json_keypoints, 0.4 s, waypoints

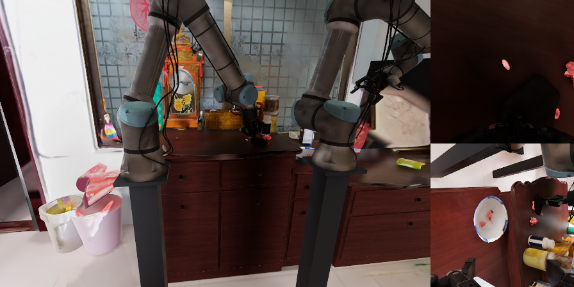R 322 -667 324, 15 73 -67, 15 65 74, 88. L 307 -132 132, 5 -22 -97, 21 -95 23, 9. Camera -715 199 445, 95 -13 -30, -13 -99 1
{"right": {"points": [304.1, -753.8, 404.4, 314.5, -701.9, 284.0, 330.2, -631.4, 363.8]}, "left": {"points": [300.9, -105.2, 249.0, 309.9, -145.8, 135.5, 303.8, -118.0, 128.9]}}

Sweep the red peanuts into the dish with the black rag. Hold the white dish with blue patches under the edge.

{"right": {"points": [305.1, -753.0, 404.9, 315.5, -702.2, 284.1, 330.3, -630.8, 363.2]}, "left": {"points": [296.9, -141.2, 249.2, 304.6, -177.0, 134.4, 300.4, -157.8, 129.9]}}
